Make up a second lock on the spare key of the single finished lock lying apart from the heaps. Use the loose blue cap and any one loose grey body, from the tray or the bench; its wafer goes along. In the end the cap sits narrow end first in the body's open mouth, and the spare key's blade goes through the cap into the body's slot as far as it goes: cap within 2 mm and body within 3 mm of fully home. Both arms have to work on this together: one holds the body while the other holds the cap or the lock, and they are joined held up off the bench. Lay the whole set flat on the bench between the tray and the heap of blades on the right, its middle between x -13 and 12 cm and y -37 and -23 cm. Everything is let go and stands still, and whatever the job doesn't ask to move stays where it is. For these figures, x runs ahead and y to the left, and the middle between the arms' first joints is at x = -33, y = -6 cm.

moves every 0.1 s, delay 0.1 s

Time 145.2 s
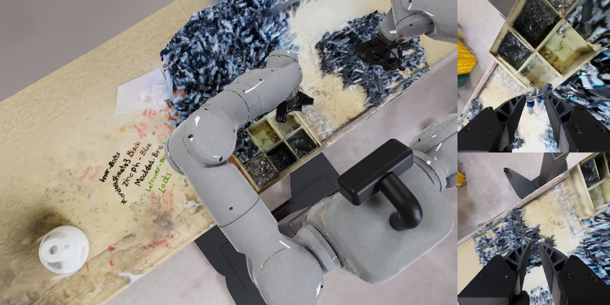C577 R601752374500600500400500492016e664658334 L548774347519598503404517524039e490669293

L551502512507513509490e540515521
L544500508506510507490e534513515
L534499505505508505490e525510510
L521499502503505502490e515506505
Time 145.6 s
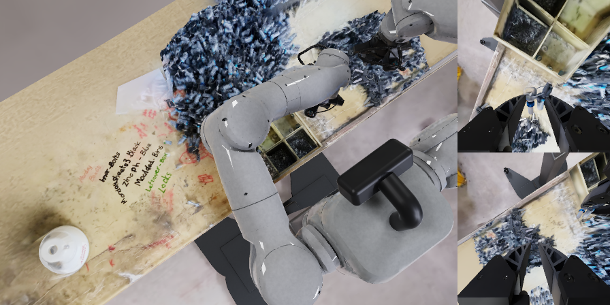C577 R601752374500600500400500492016e664658334 L566775352507599511409502540039e504674301

L508500501e506502502
hold
hold
hold
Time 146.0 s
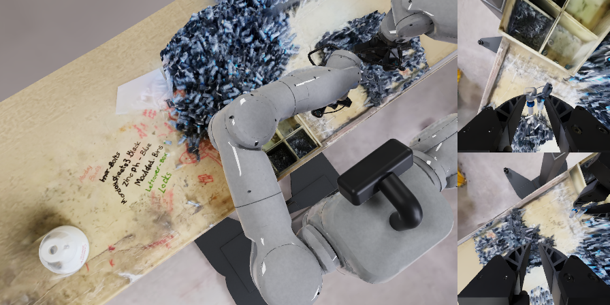C577 R601752374500600500400500492016e664658334 L570774352506599513410500543039e507675303

hold
L499504499
L498508498
L499511496
L499511495
L499511495
